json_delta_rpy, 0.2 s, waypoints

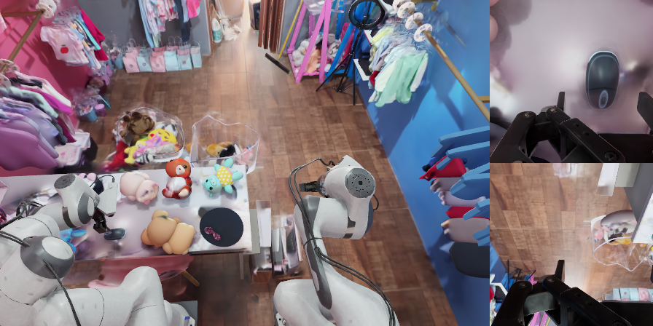R 345 -311 412, 48 0 -88, -1 100 0, 88. L 402 533 104, -1 -4 -100, -99 -13 1, 77. Camera -136 -31 1270, 57 -3 -82, -6 -100 0

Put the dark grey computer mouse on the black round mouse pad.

{"left": {"position": {"x": -6.7, "y": 3.6, "z": -0.4}, "rotation": {"roll": 1.2, "pitch": -0.7, "yaw": -0.8}, "grip": 0.87}}
